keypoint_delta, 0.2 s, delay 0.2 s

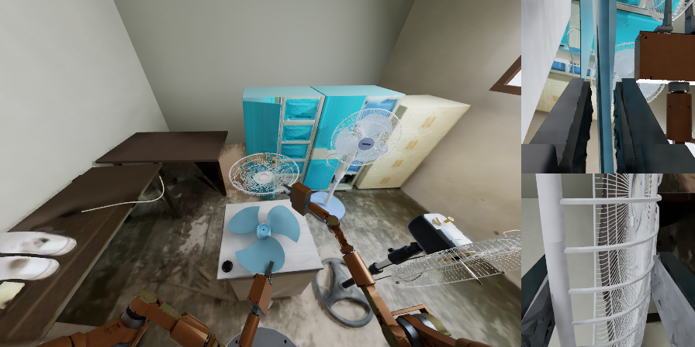R 137 589 563, -58 14 80, 10 99 -10, 30. L 45 718 224, 40 0 92, -18 -98 8, 7. Base. Camera 1459, 0 65 76, 100 0 0

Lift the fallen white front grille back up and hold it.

R500500500501510499499490501 L520527520499508501497495502 B500500500
